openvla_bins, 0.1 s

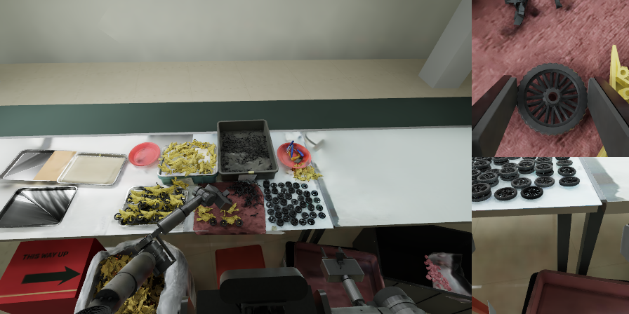R 447 436 1164, -4 -42 91, 100 1 5, 80. L -43 248 1410, 45 29 85, 63 57 -53, 38. Camera 1214, 1 -69 -72

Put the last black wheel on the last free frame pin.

128 128 128 128 128 128 255 121 126 115 128 127 125 107
